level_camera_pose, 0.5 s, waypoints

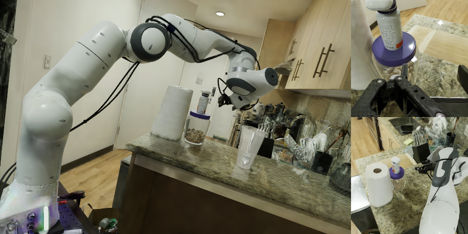R 283 105 1130, -17 48 86, 98 5 17, 69. Camera 352, 4 19 98, 97 -23 0
R571526533483548586598505517069

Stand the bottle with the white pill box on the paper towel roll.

R556526543460534585591501542083
